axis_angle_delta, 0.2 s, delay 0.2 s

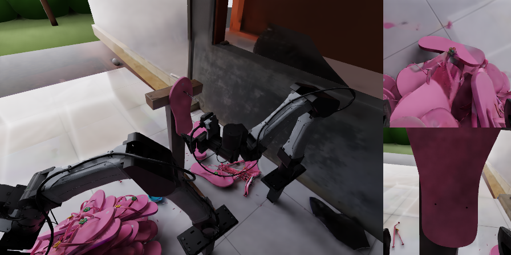R 248 108 441, 98 19 -2, 19 -98 8, 98. L 220 688 346, 25 54 -80, 91 -42 0, 98. Camera -203 414 906, 64 -42 -64, -55 -83 0

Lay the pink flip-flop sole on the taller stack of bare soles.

right position: 0.0 0.0 0.0; rotation: 0.31 -0.03 0.95 0.1
left position: -0.2 0.4 0.0; rotation: 0.46 -0.17 0.87 0.7
